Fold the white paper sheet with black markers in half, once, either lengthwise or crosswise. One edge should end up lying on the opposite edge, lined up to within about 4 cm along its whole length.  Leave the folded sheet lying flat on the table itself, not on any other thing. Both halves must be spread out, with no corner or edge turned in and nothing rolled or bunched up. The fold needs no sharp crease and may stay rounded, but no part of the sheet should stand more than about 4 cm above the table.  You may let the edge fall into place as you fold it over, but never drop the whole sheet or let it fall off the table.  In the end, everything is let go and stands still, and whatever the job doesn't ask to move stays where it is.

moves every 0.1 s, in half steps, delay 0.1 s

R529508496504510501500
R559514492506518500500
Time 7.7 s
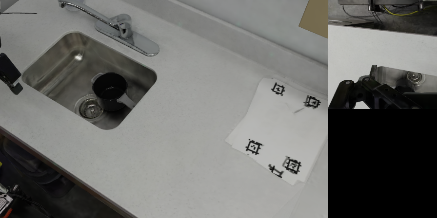C556 R416666370521597488415524547088e372597262

R585520489508528501500
R578518491508524501500
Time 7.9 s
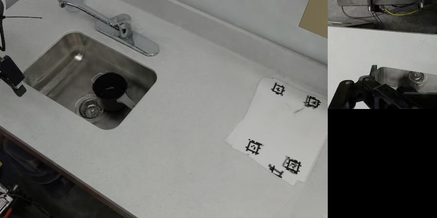C556 R421668369520597488418523552088e372596263

R580520492509526499500
R584520493509528499500
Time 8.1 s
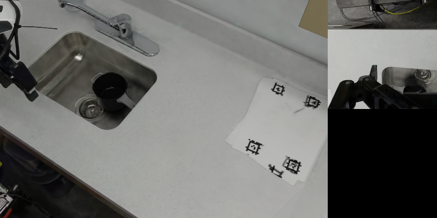C556 R427669369518598489421521558088e372596264

R593522492511530498500
R578518493509524499500
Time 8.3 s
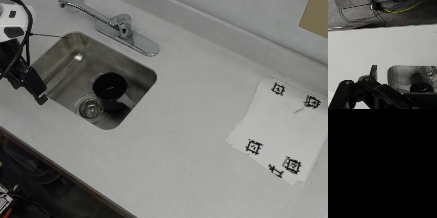C556 R433671368517598490425519564088e372596265

R580518492509526499500
R585518491509528499500
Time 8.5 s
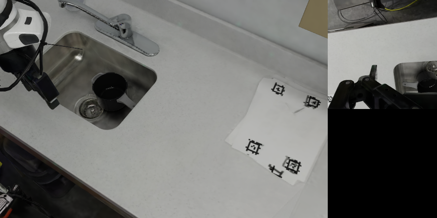C556 R438672367516598491429518568088e372595267

R595520491510532497500
R579518494507526498500
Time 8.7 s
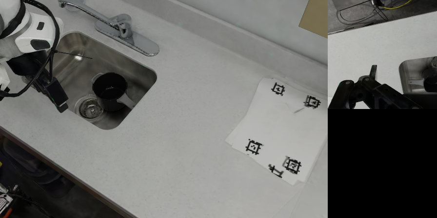C556 R444673366515599492434516574088e373594269

R580520492507526498500
R584520493509528499500
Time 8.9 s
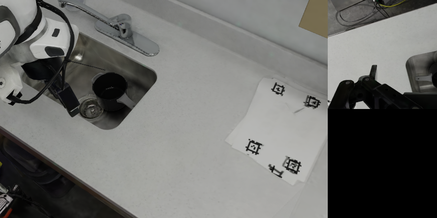C556 R449675366514599493439514578088e374593271

R595520491509530499500
R580516492507524498500
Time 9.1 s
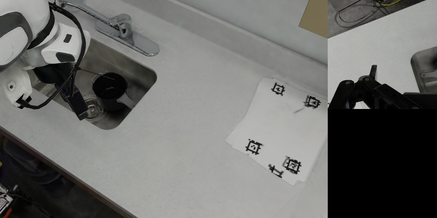C556 R455677365513599495445512582088e375592273

R584516493507526498500
R589514495507528498500
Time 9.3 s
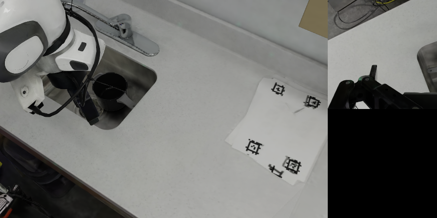C556 R461679364513599496450510586088e377592275

R598514494509532499500
R585510496506526500500
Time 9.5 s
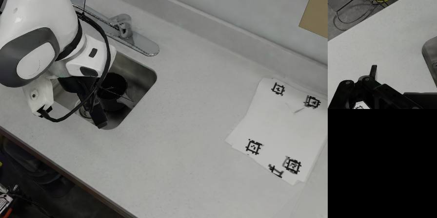C556 R466680363512599497456508589088e379591278

R588512495506526500500
R591514496506528500500
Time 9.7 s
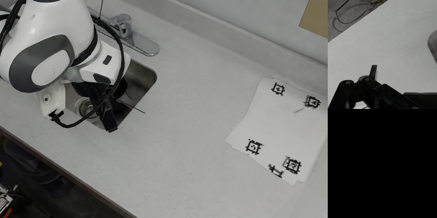C556 R472681362511599498461506592088e381590280

R600516495509530499500
R584512498506526500500
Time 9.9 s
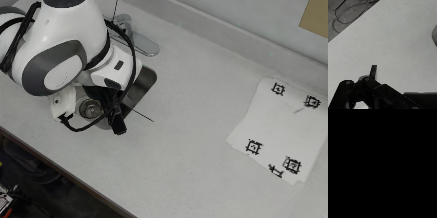C556 R478683361511599499468504595088e384589283

R586514498508526501500
R590514500508528501500
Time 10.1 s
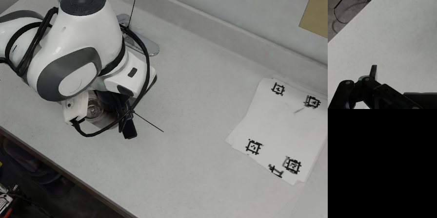C556 R483684360511599500474503596088e387588285

R599516499510532502500
R584512500508526501500
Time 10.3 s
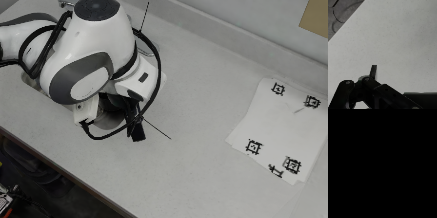C556 R489686360511599501480501598088e391588288

R585514500510526502500
R589516502510528502500
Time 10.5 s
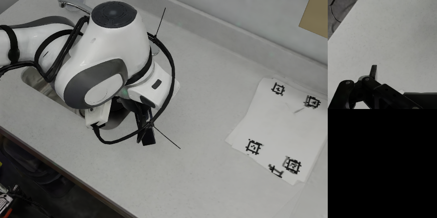C556 R495687359511599502486499599088e394588290

R599518499512532502500
R584514500510526502500
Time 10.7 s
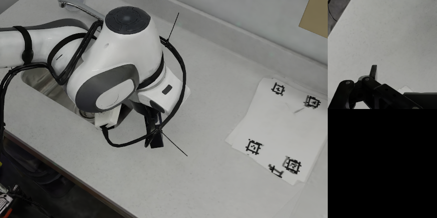C556 R501688358511599504493497600088e398588292

R588516499510528502500
R592516500510530502500
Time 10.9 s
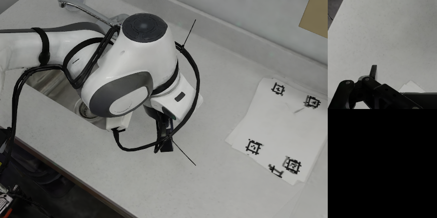C556 R506690357511599505499495600088e402588295

R601516500512532502500
R585512500510526502500
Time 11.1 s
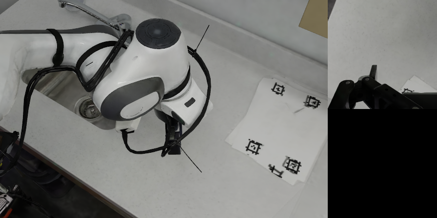C556 R512691357511599507507493599088e406589297

R589516497510526502500
R592516499510530502500
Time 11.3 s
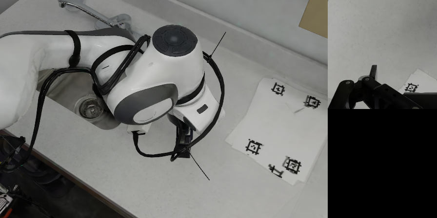C556 R518693356511599508512491599088e410590299

R603518498510532502500
R588514499508526501500
